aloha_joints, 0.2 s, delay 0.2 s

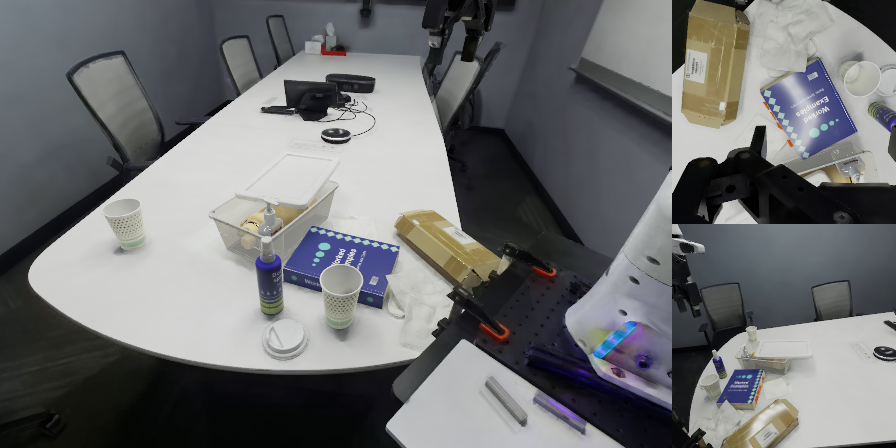R joints 0 -34 -1 -144 1 109 1, 365 -3 498, -3 5 -100, 6 100 5, 87. Camera 70 553 601, 56 -60 -57, -70 -71 5
[0.003, -0.587, -0.025, -2.510, 0.011, 1.910, 0.022, 0.99]

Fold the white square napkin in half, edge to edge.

[0.006, -0.400, -0.066, -2.496, -0.013, 2.088, -0.128, 0.99]
